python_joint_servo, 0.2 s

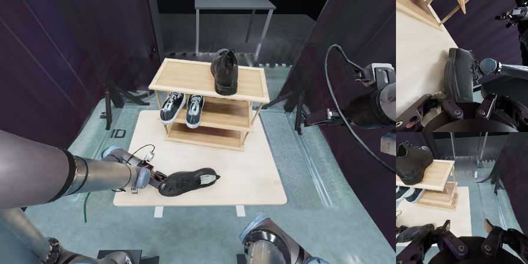R joints 45 -128 112 -95 -69 -220, 370 -357 405, 47 2 -88, 0 -100 -2, 87. L joints 78 -68 136 -124 -160 246, 301 120 58, -40 -87 -29, -55 -3 84, 84. Camera 81 10 746, 61 -1 -79, -1 -100 1
right.servo_j([0.785, -2.227, 1.958, -1.659, -1.212, -3.847])
right.gripper.move(0.087)
left.servo_j([1.353, -1.180, 2.380, -2.167, -2.796, 4.300])
left.gripper.move(0.084)

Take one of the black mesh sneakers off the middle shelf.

right.gripper.move(0.088)
left.servo_j([1.408, -1.185, 2.326, -1.998, -2.762, 4.422])
left.gripper.move(0.085)
